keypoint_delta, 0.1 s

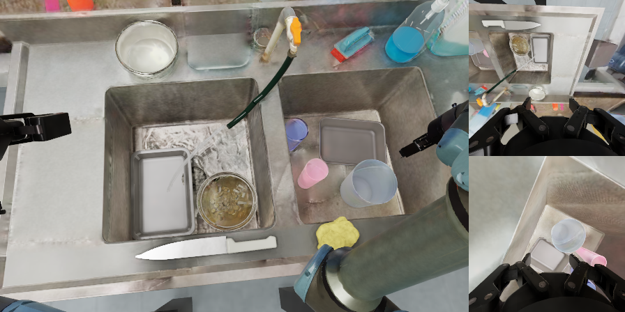R 550 888 331, -6 100 3, -87 -4 -49, 88. L -270 437 190, -6 86 50, -99 0 -10, 88. Camera 1175, 4 95 32, 100 -4 0

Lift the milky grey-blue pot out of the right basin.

R500575487492506489501496475
